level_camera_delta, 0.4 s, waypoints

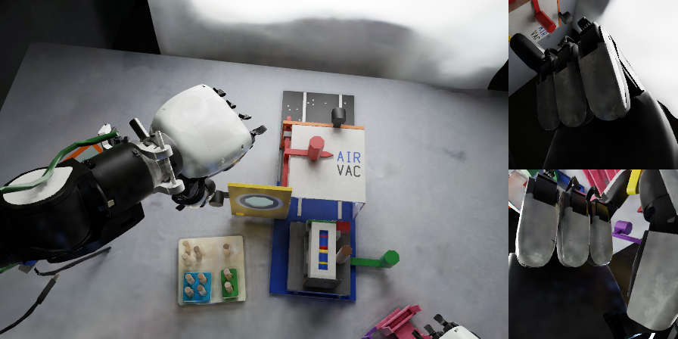R 269 685 -7, -22 96 -15, 55 0 -84, 7, tips 46 88 65, 49 55 69, 28 75 5, 41 72 -10, 52 72 -28. L -48 522 226, 41 89 -20, 65 -13 75, 18, tips 36 -93 72, 37 -49 73, 22 -73 10, 36 -72 -4, 50 -71 -18. Camera 731, 0 91 41, 100 0 0

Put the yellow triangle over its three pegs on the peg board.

R500452505501500500493 L500500500500500500506t500500500i500500500
